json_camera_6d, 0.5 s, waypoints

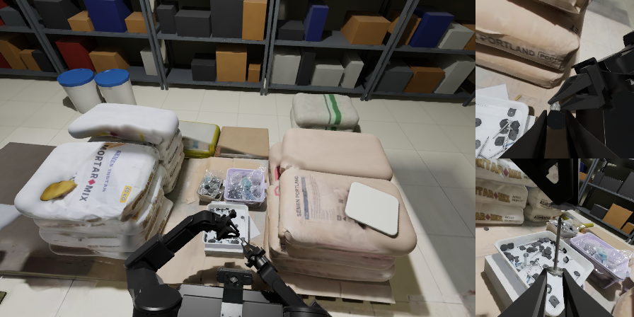R 31 403 1077, -60 -53 60, 74 -66 15, 16. L -5 341 1037, 80 47 38, 10 53 -84, 19. Camera 1218, 3 -68 -73
{"right": {"position": [0.031, 0.403, 1.077], "rotation": [-0.315, -0.534, -0.785, 0.738, -0.658, 0.152], "gripper": 0.016}, "left": {"position": [-0.005, 0.341, 1.037], "rotation": [0.597, -0.710, -0.374, 0.098, 0.527, -0.844], "gripper": 0.019}}

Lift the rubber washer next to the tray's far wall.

{"right": {"position": [0.031, 0.404, 1.077], "rotation": [-0.315, -0.534, -0.785, 0.738, -0.658, 0.152], "gripper": 0.000}, "left": {"position": [-0.001, 0.348, 1.041], "rotation": [0.598, -0.712, -0.368, 0.095, 0.519, -0.850], "gripper": 0.007}}
